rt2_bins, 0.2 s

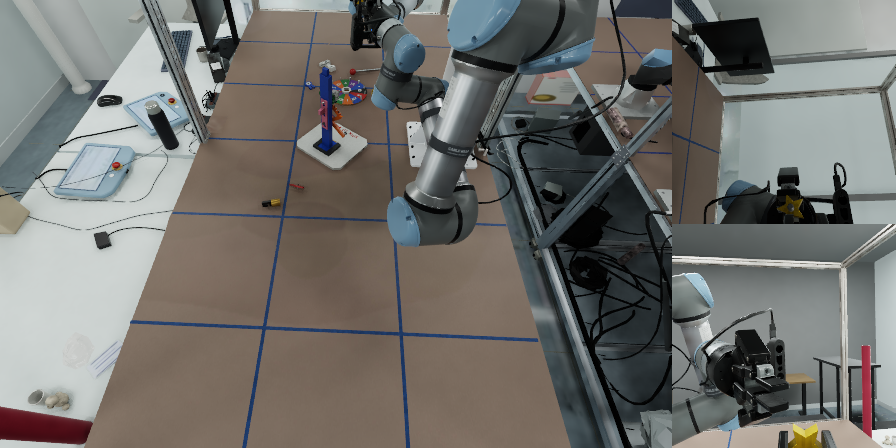R 349 -86 513, 19 98 4, 98 -19 -2, 26. L 339 3 531, 35 -94 -6, -3 -7 100, 18. Camera 383 1114 1006, 2 -57 -82, -100 -4 0

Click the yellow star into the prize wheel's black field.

0 126 109 99 103 140 119 255 128 128 128 128 128 128 202
